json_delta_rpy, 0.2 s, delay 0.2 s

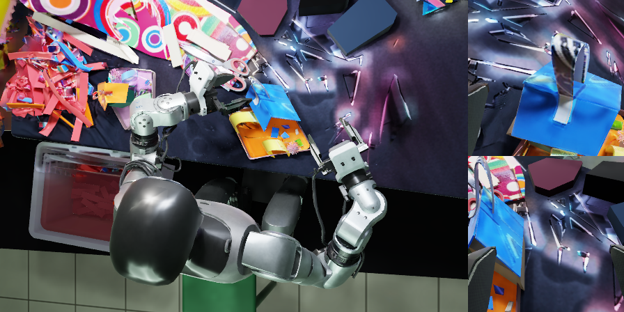R 236 -203 190, 75 57 -34, 60 -80 -1, 65. L 304 5 151, 45 -75 -49, -63 -66 42, 80. Camera 181 -173 934, -4 21 -98, 16 -96 -21

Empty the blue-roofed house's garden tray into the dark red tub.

{"right": {"grip": 0.80}, "left": {"position": {"x": 0.2, "y": 0.1, "z": 0.3}, "grip": 1.00}}
